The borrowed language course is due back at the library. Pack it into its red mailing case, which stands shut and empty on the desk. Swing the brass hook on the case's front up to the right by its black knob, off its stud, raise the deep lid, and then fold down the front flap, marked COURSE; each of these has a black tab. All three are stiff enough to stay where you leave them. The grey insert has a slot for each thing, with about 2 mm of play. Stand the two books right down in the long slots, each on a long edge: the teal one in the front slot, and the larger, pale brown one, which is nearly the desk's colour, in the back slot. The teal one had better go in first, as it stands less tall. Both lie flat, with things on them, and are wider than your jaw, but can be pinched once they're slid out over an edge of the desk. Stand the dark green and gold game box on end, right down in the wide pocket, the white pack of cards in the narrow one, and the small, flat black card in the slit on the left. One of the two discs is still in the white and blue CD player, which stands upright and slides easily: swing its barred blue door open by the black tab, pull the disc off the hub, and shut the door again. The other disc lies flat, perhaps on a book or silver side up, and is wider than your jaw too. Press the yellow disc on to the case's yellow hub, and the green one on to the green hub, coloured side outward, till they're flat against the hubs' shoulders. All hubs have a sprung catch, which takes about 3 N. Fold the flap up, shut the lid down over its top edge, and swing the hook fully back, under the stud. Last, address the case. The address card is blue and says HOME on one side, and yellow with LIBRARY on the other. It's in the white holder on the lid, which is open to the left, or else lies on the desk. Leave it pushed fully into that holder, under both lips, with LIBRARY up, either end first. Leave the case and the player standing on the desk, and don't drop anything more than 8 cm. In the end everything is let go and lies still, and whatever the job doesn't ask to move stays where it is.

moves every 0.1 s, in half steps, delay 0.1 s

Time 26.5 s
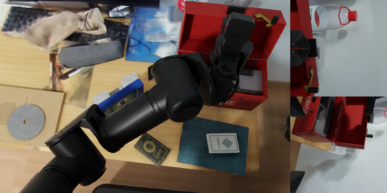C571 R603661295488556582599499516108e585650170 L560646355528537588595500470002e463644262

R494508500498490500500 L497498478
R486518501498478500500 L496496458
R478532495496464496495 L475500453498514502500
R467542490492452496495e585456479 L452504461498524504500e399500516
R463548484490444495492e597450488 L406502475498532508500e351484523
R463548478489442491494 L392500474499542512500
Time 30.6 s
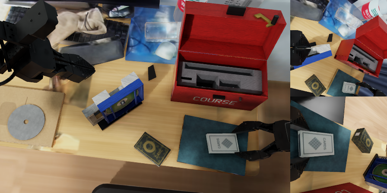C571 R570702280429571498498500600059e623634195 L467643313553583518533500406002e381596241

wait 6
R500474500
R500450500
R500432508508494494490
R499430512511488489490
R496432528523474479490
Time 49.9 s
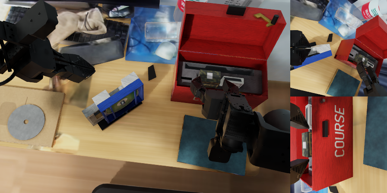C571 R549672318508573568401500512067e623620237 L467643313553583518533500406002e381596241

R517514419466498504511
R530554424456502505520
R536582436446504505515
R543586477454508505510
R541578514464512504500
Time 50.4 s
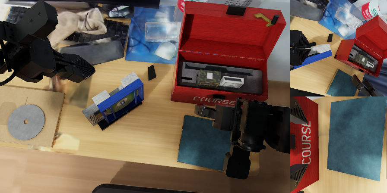C571 R556687301504594533401499515089e626616236 L467643313553583518533500406002e381596241

R529554522476510501500
R522532527486508501500
R509514516494504502500
R504502508
hold
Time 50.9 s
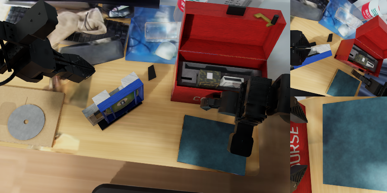C571 R561696305504598521402500521089e623618240 L467643313553583518533500406002e381596241

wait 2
R502522500
R504546498498498498500
R502568494
R496572496
R493554478500496502500
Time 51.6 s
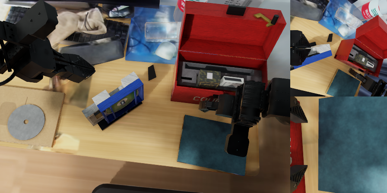C571 R561707306505598521402501520089e622620239 L467643313553583518533500406002e381596241

R488532463500494502500
R487514453498492500500
R485506447498490500500
R487504447500490500500
R489504453500492498500
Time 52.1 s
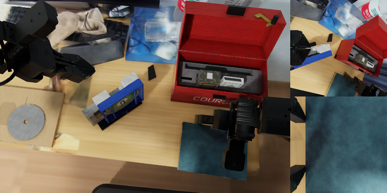C571 R558710296502598522401500513089e623622236 L467643313553583518533500406002e381596241

R494504470
R497504486
R500502496
R500502496
R500502496
R500502496
R500502496
hold
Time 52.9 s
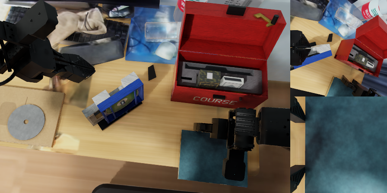C571 R557711292503598522401500511089e624622234 L467643313553583518533500406002e381596241

hold
hold
hold
R500480504
R501458510
R498440508504502506500
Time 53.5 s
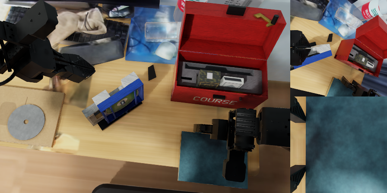C571 R557708291503598520401501511089e626620232 L467643313553583518533500406002e381596241

R498432500507506512500
R497448478512514527494
R492466460516520539494
R500474438517522543488
R494472432517522547491
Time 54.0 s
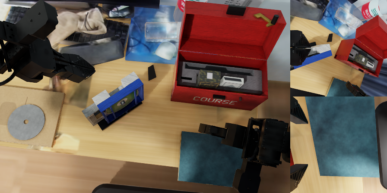C571 R554695285478592533407470522083e635608218 L467643313553583518533500406002e381596241

R500474428515522543488
R500476426512522541491
R500480424512522541488
R500484424512522539491
R499490420510524539488
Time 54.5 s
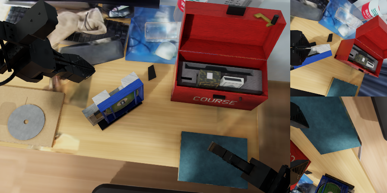C571 R552687269452569554434431530066e642590201 L467643313553583518533500406002e381596241

R499492418510524541491
R501502418514524541490
R503510420516526539493
R500530424518528535500
R498546432520530533500
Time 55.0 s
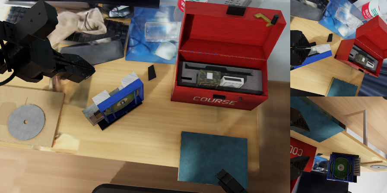C571 R552685252447537577473407526054e639599194 L467643313553583518533500406002e381596241

R493564446526532529500
R492574462529532522500e420648441
R489574477527532516500e408630435
R499572484525536513500
R496552492520526507500
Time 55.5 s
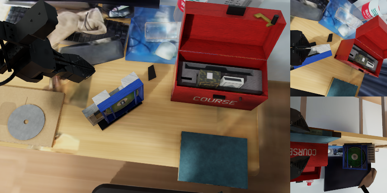C571 R552701242469506595498400506054e624630184 L467643313553583518533500406002e381596241

R496538496512518503500
R500518500506510502500
R498506502
R502498504
R502498506
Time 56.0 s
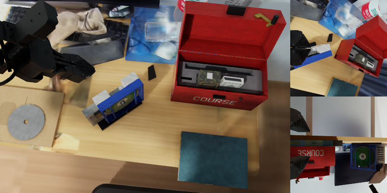C571 R551706241477501597500400501054e613640180 L467643313553583518533500406002e381596241

R500498506
R500498506
R500498504
R500498504
R502498506
R502498506
R500498506
R500498504
R502498504
R502498506
R500498506
R500498506
R502498504
R502498504
R500498506
R500498506
R502498504
R502498504
R500498506
R500498506
R502498504
R507500522504500500500
R512502537
R513500555504500498486
R510498560504500498486
R507496554502500500483
R505498544502500500489
